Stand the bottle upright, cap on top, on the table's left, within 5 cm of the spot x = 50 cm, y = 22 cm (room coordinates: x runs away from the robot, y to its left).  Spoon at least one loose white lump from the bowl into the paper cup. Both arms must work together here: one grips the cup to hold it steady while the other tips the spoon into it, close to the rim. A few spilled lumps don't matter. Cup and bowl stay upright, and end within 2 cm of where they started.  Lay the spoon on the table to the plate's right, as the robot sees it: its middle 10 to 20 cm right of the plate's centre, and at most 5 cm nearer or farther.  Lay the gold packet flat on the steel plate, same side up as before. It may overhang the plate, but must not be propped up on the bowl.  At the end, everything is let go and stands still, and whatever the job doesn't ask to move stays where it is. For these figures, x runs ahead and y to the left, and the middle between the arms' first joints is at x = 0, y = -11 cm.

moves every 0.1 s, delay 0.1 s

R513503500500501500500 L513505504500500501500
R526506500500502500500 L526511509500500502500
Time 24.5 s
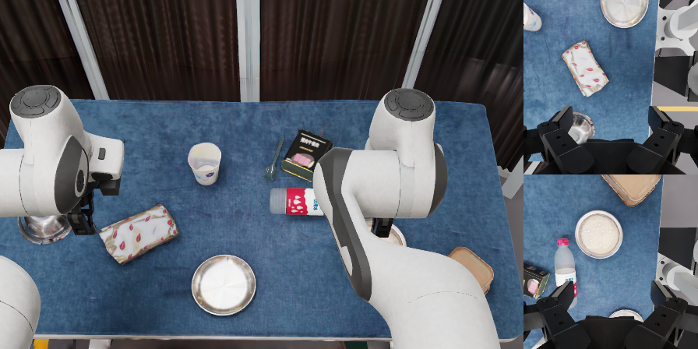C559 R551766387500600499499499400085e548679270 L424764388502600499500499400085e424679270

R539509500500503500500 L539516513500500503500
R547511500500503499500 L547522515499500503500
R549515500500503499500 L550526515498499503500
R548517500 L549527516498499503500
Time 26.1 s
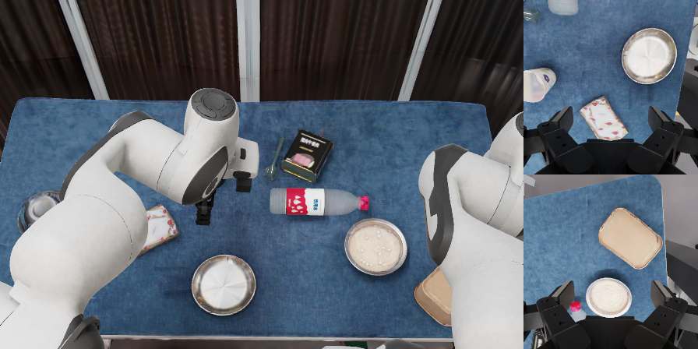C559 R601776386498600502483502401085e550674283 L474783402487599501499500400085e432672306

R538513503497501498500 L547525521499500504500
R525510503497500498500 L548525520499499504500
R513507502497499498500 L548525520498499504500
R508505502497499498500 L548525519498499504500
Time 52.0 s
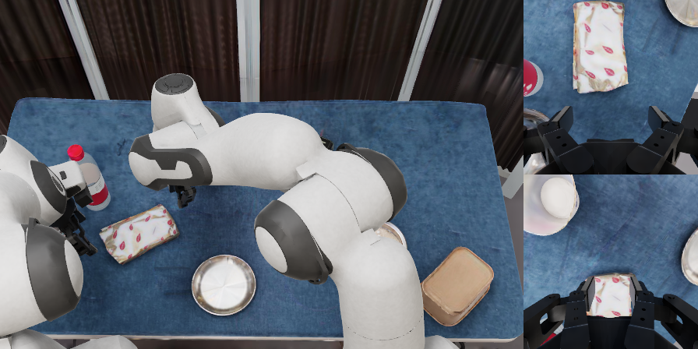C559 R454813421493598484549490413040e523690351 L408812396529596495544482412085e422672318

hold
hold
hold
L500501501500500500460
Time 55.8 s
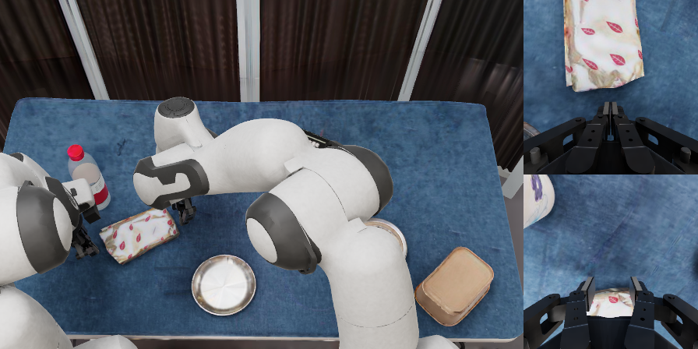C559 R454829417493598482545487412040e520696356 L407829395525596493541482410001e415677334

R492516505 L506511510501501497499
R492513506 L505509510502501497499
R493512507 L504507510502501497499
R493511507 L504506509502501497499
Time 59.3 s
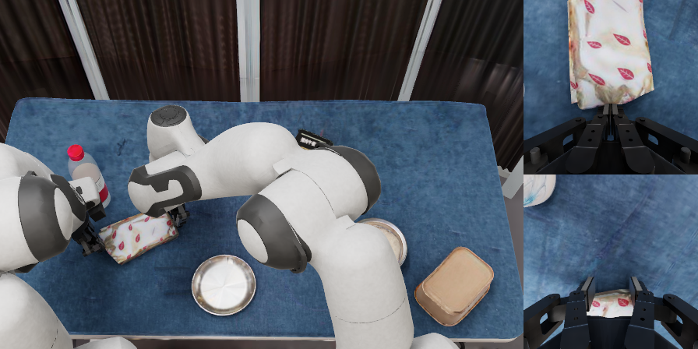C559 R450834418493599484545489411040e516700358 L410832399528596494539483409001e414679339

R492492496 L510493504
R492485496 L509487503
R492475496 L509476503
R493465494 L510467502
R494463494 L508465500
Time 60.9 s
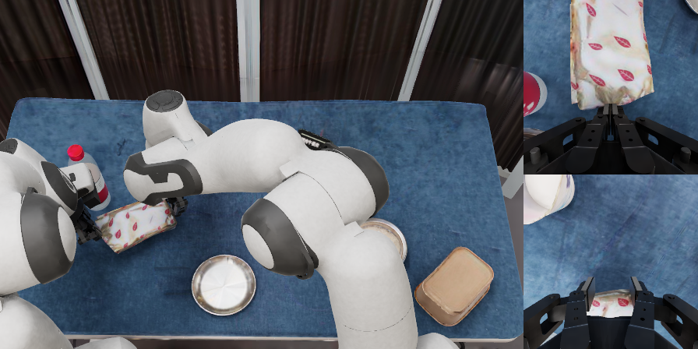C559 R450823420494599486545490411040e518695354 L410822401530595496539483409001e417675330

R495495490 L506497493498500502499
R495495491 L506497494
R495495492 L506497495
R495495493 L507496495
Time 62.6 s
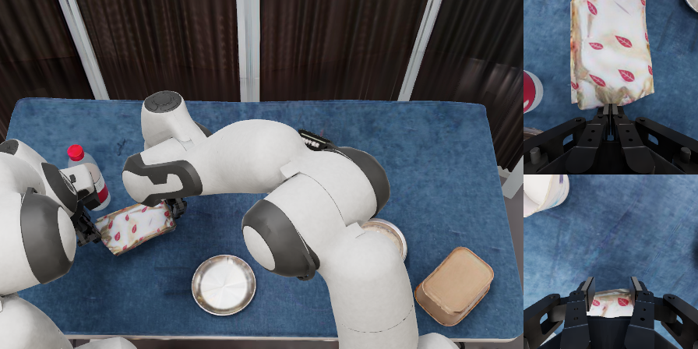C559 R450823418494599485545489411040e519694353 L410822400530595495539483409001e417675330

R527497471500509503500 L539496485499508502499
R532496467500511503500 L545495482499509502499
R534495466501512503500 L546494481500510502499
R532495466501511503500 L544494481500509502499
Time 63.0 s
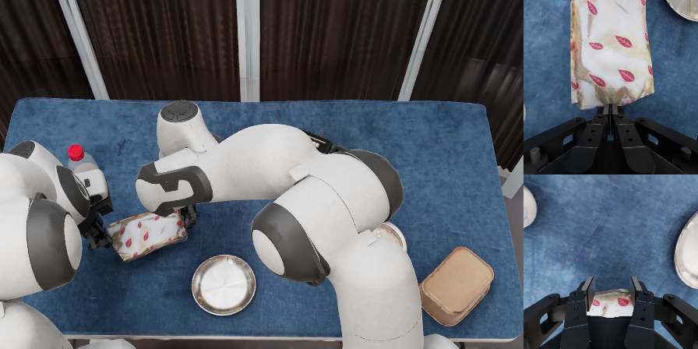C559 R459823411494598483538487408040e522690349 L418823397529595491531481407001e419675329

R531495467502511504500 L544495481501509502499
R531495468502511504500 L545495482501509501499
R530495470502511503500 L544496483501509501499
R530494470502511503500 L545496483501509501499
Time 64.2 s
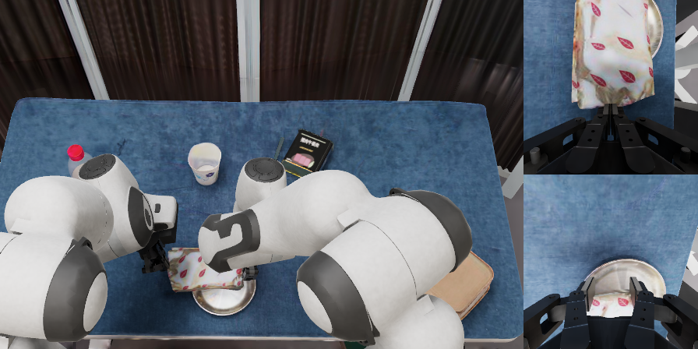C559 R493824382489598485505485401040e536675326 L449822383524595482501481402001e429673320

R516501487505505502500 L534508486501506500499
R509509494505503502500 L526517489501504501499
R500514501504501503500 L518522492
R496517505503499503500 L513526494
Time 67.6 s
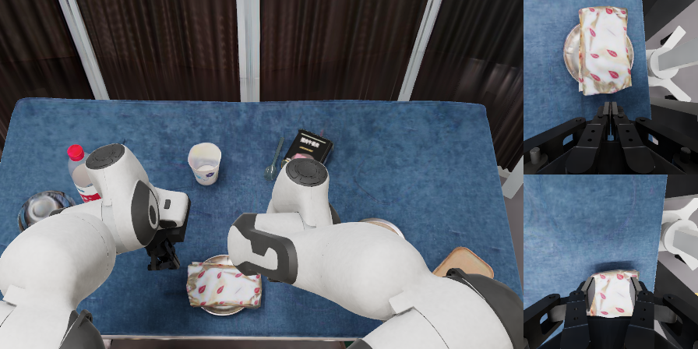C559 R506808377486598489498489401040e546672299 L455807379524595481492483402001e431672299

L493502499
L493502499
L493502499
L493502499
L493502500
L495501501
L497500501
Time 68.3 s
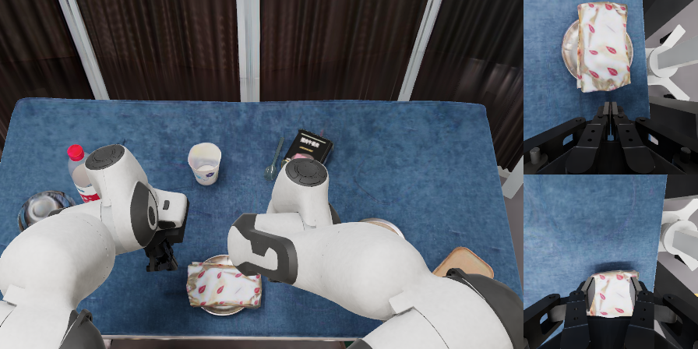C559 R506808377486598489498489401040e546672299 L453807378523595481494482402001e431672299

hold
hold
hold
R500501513500494501482 L514501505502499496540
R501502527500489501482 L529501510502499490540
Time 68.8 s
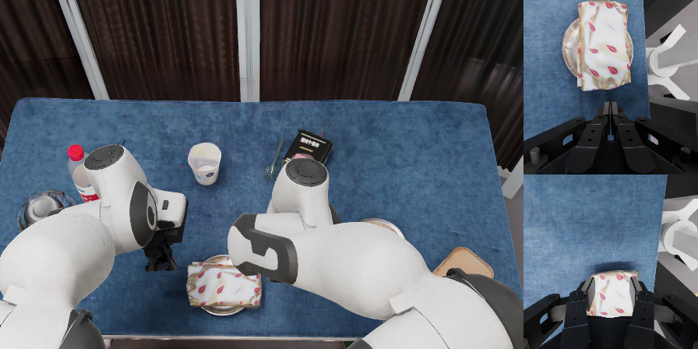C559 R506808377486598489499489401039e546672299 L453807378523596481494482402001e431672299

R500504538500485502483 L542502512503498486540
R498507548499484503500 L552503515503499482540
R496512552498483503500 L556505517503499481540
R495516553497483502500 L556506519502500481540
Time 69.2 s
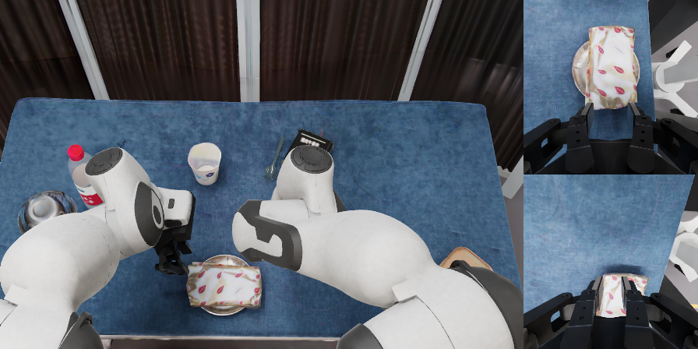C559 R508806385485598491514493401022e546671303 L462806380533593486496486401046e431672300

R495518554496482502500 L555508521502500481533
R494518554496482502500 L555508522502499480520
R494518553496482502500 L554509523502499481508
R495518554497482502500 L554509523502499481500
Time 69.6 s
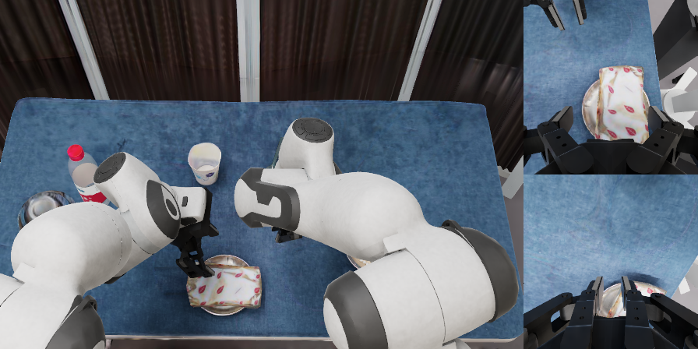C559 R509807398485598488533493406022e544672317 L477806384549587489496490401085e431672307

R495518554497482502500 L555509524502499481500
R495518553497482502500 L554508524503499481500
R495518554497482502500 L554509524503498481500
R494518554497482503500 L555509524503498481500
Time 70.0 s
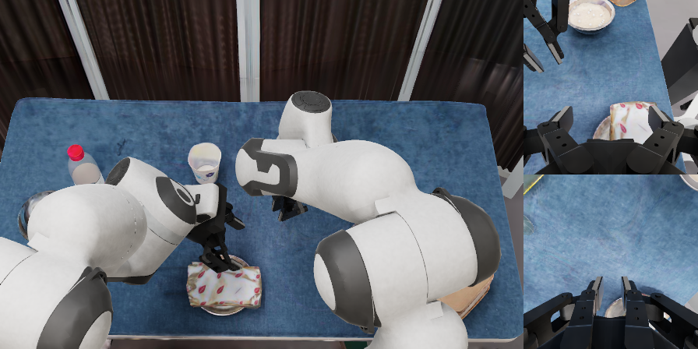C559 R510809412487598484552493415022e542676331 L493807389565575493497494400085e432673318

R494518554498482503500 L555509522503498482500
R494519554498482503500 L557509522503499482500
R494520554498482503500 L558508522503499481500
R494520553498482503500 L557508522503498481500
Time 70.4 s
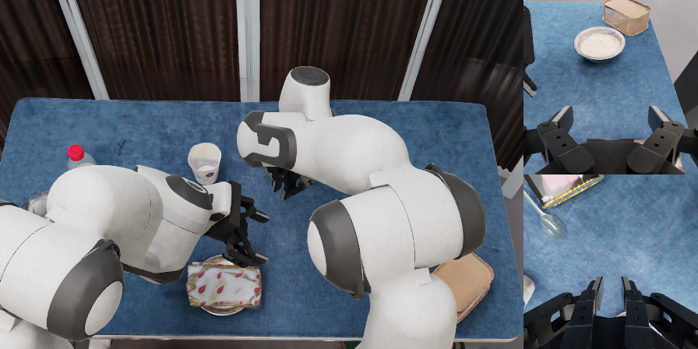C559 R511810424488598482566495425022e541680340 L505807392575566496498496400085e434675327

R494520555498482503500 L543508519503499486500
R494521557498481503500 L528509515502499491500
R493521554498482503500 L517507511501499494500
R492521555498482503500 L512504509502499496500
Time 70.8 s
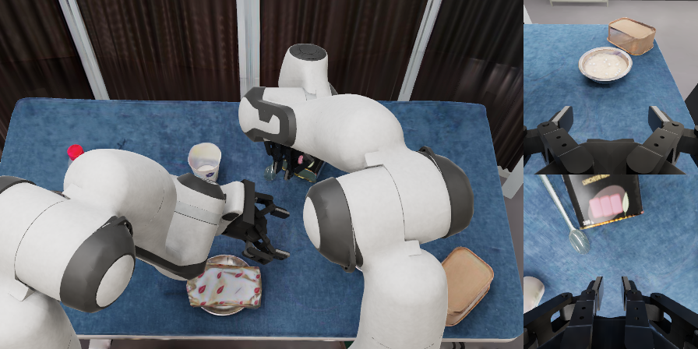C559 R512811439490597480581496441022e540687352 L514809395582557497499497400085e436678335

R491522554498482503500 L511502508502499496500
R491521551498483503500 L510502508502499496500
R490520539498488503500 L510502508502499496500
R489519534498490503500 L510502507502500496500
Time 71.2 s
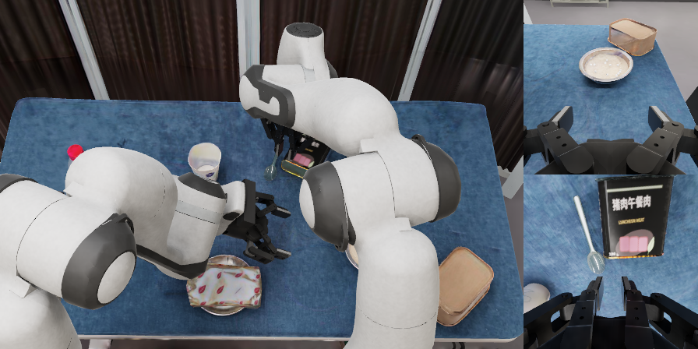C559 R513813451493597478589497455022e540694361 L515809395582557498499497400085e436678336

R489518530498491503500 L510502507502500496500
R489517528498491503500 L510502507502500496500
R489517526498493503500 L509502507502499497500
R489517523498494503500 L509503507502499497500
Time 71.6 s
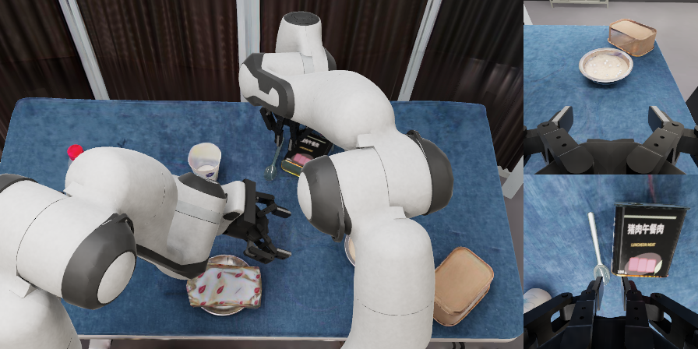C559 R513813456494597477593497462022e540699365 L515808395583556498499497400085e436678336

R489517521498495503500 L508503506501500497500
R489517519499495503500 L508504505
R489517518499495503500 L508504505
R489517517499495503500 L507504505
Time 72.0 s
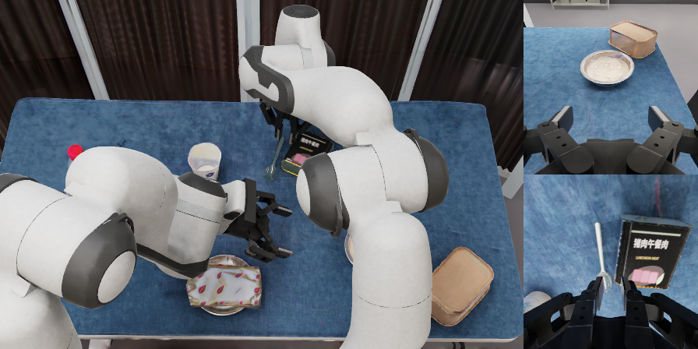C559 R514814461494597476594497467022e539702369 L515808396583556498499498400085e436678336

R489516515498496503500 L506504505
R489516512498498503500 L506504505
R489516510499499503500 L506504505
R489516508499499503500 L506504505
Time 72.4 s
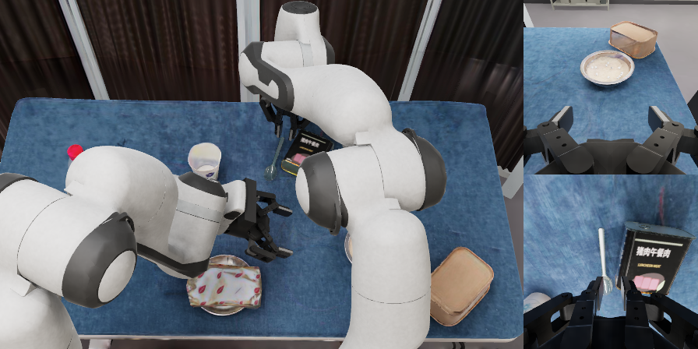C559 R514814463495597476595498470022e539704370 L516808396583555498499498400085e436678337

R489515507499499503500 L506504505
R489515507 L505504504
R489515507 L504504504
R489515506 L502502502
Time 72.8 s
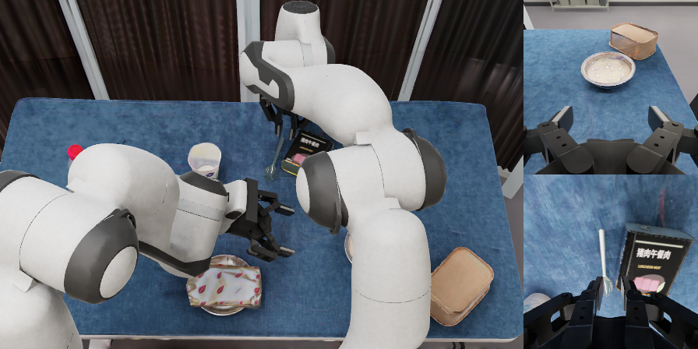C559 R514814463495597476596498471022e540705370 L517809397584554498499498400085e437679338

R489515506
R491515506
R492513505
R493511505
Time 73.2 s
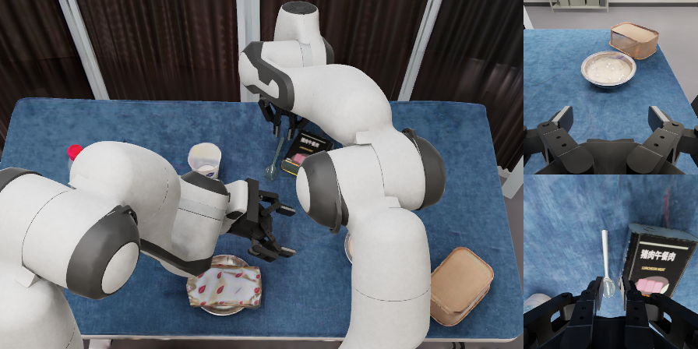C559 R513816464494597476596499471022e540706371 L517810397584554498499498400085e437680339

R493510505
R493510504
R493511504
R493511503
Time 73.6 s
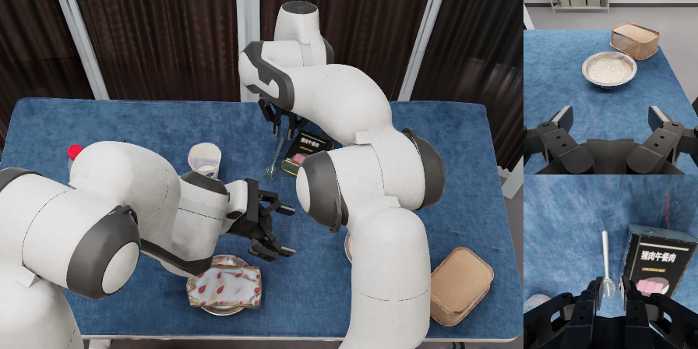C559 R513815464494597476596499471022e540706371 L517810397584554498499498400085e437680339

R493511503
R493511503
R493511504
R493511504
R494510504
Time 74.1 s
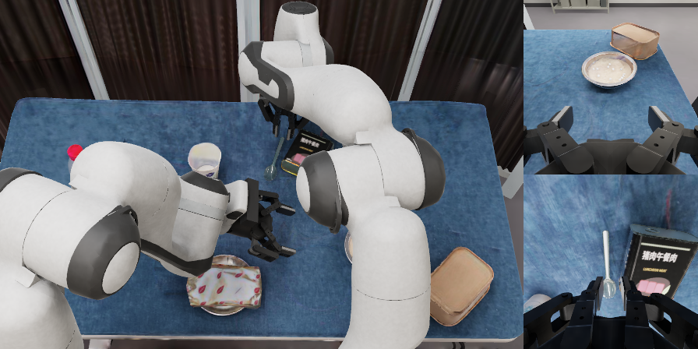C559 R512816464493597476596499471022e540706372 L517810397584554498499498400085e437680339

R495508503
R496507503
R497505502
R497504502
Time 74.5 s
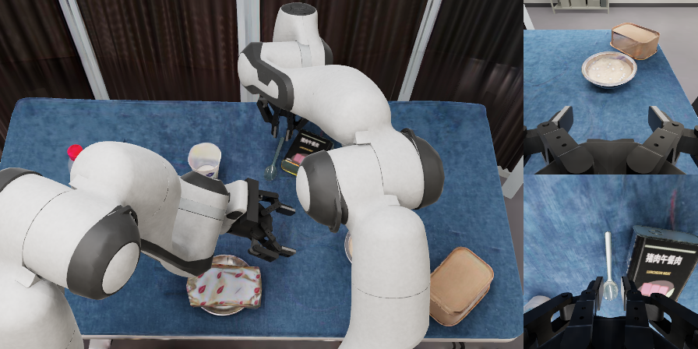C559 R512817464493597475596500471022e540707372 L517810397584554498499498400085e437680339

R497504502
R497503501
R497504501
R498504501
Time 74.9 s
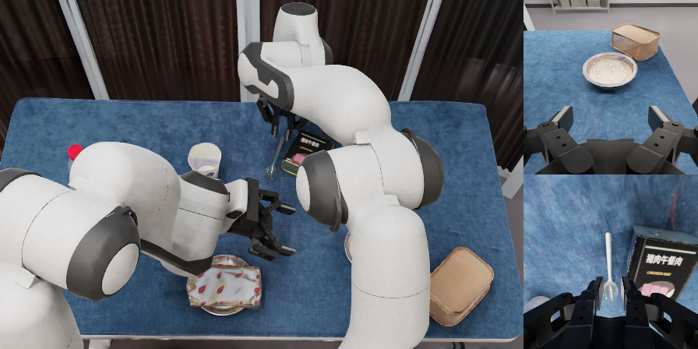C559 R512817465493597475596500471022e540707373 L517809397584554498499499400085e437679339

R498504501
R498504501
R497504501
R497503501
R498502501
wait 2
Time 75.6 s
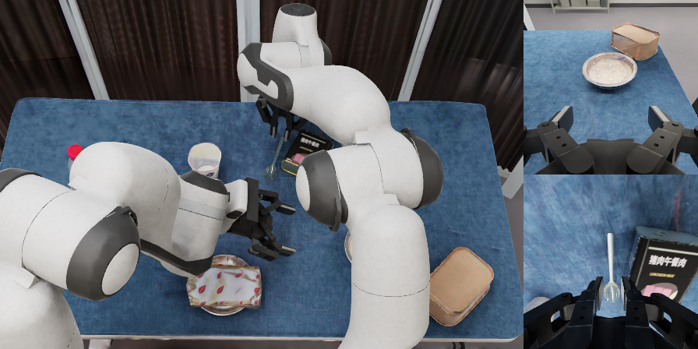C559 R511818465492597475596500471022e540708373 L517809397584554498499499400085e437679339

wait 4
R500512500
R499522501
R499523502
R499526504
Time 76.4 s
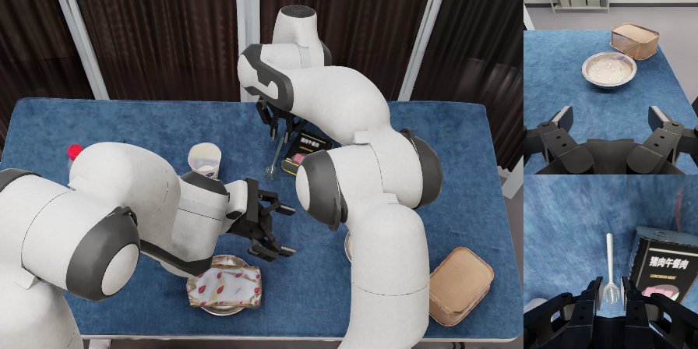C559 R511820464492596474596500471022e540709374 L517809397584554498499499400085e437679339

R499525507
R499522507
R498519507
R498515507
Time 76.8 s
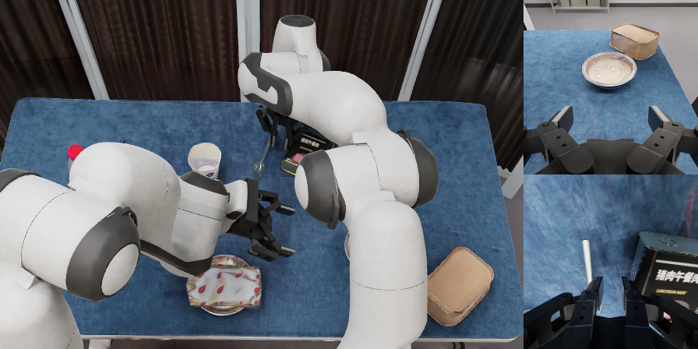C559 R511827464492596473596500471022e540713376 L517809397584554498499499400085e437679339

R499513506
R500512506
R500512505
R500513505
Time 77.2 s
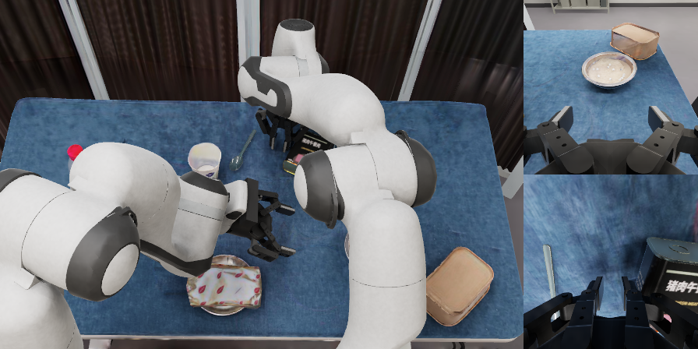C559 R511830465492596473596500471022e539715377 L517809397584554498499499400085e437679339

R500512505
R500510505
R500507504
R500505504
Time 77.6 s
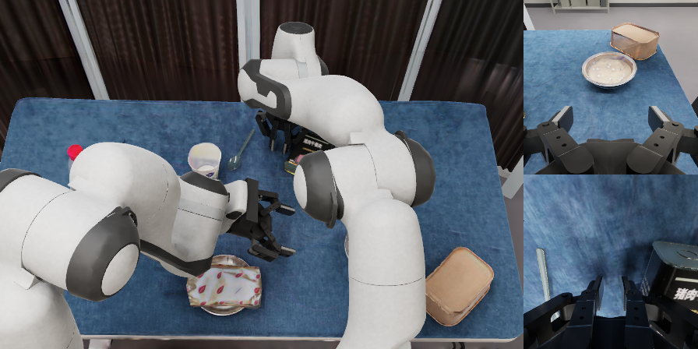C559 R511833465492596473596500471022e539716378 L517809397584554498499499400085e437679339

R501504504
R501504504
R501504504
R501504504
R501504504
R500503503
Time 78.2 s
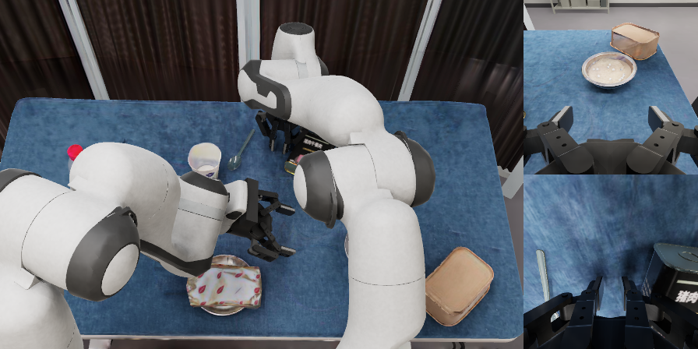C559 R511833465492596474596500471022e539717378 L517809397584554498499499400085e437679339

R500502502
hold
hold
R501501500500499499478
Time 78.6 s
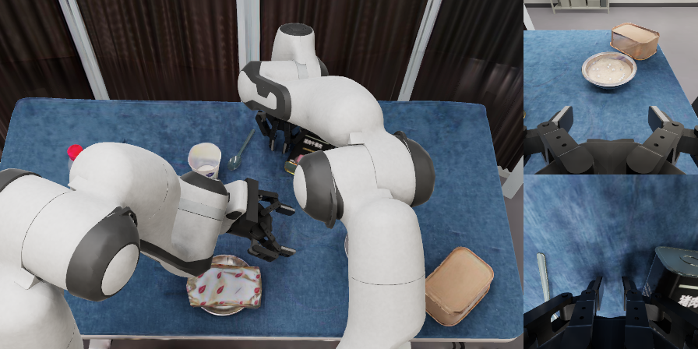C559 R511834466492596475596500471022e539717378 L517809397584554498499499400085e437679339

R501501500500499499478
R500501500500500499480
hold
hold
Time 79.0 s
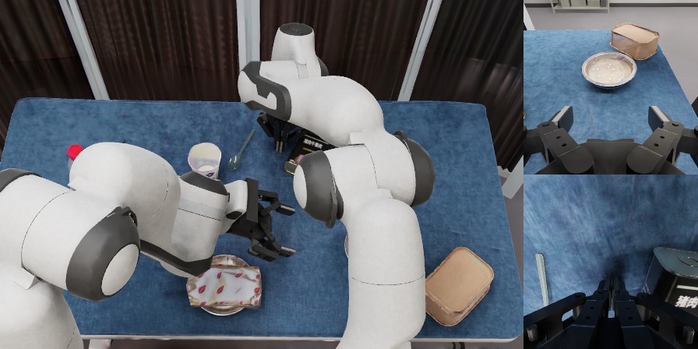C559 R511834466493596475596500472001e539717378 L517809397584554498499499400085e437679339

hold
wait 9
R495486502500500500521
R491472503500500500521
R490467503500501500520
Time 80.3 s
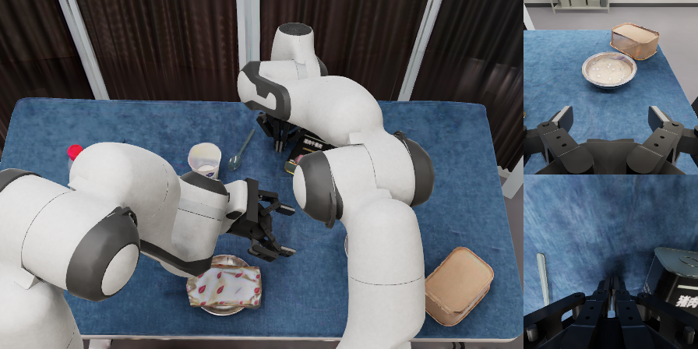C559 R510833466493597475596500472009e539717378 L517809397584554498499499400085e437679339

R481462504499503500507
R475462503499506500500
R471464503498507500500
R470472502498508500500
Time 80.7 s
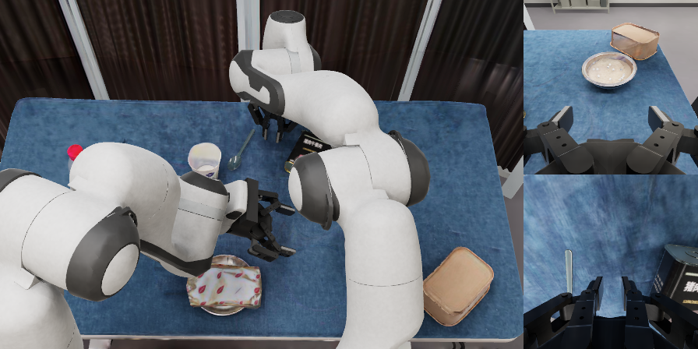C559 R505826470493597477596500471022e537716377 L517809397584554498499499400085e437679339

R472479501498508501500
R476485501498507501500
R480490500497507502500
R483493500497506502500
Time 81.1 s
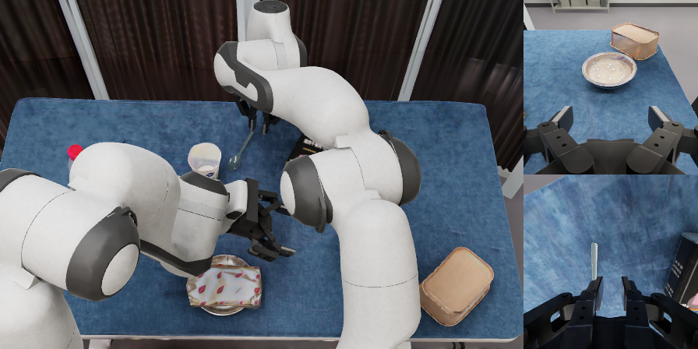C559 R498820471493597478594499466022e534716377 L517809397584554498499499400085e437679339

R485494501497506503500
R485494500497505503500
R485493500497505503500
R485492500497505503500
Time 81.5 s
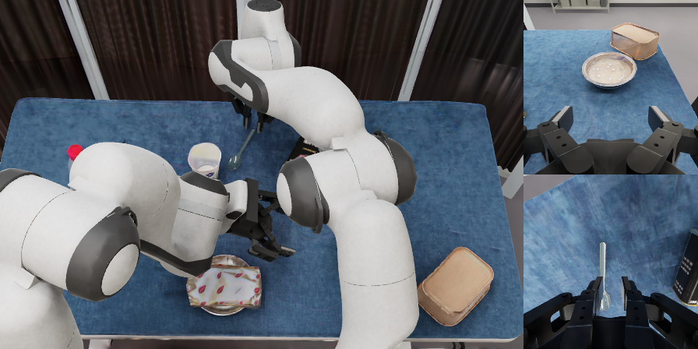C559 R495820472493597478593498463022e532718377 L517809397584554498499499400085e437679339

R485492499497505503500
R488492498497504503500
R490493497497504503500
R493494497497504503500
